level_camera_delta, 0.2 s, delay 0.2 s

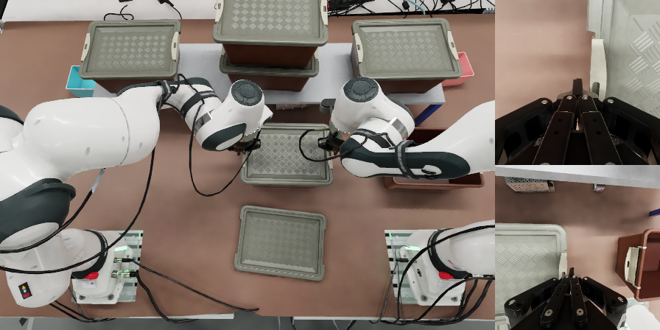R 263 896 352, 10 99 0, 99 -10 -2, 0. L -51 899 354, -10 99 0, 99 10 -3, 0. Camera 1036, -2 95 32, 100 3 0

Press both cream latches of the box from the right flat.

R523491494500501502501 L478491502500501498499
